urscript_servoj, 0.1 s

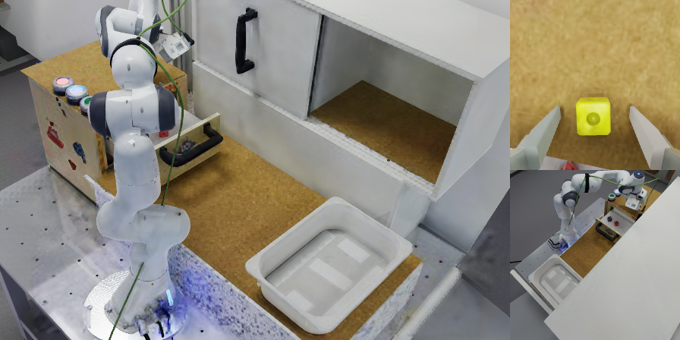R joints 38 -1 11 -101 12 107 -9, 471 -350 257, 24 6 -97, 20 -98 -1, 79. Camera -920 620 1294, 49 -58 -65, -73 -68 5
servoj([0.6680, -0.0112, 0.1850, -1.7559, 0.2108, 1.8607, -0.1601])
rq_move(1)

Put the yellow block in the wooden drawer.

servoj([0.6662, -0.0298, 0.1826, -1.7867, 0.2264, 1.8895, -0.1867])
rq_move(0)
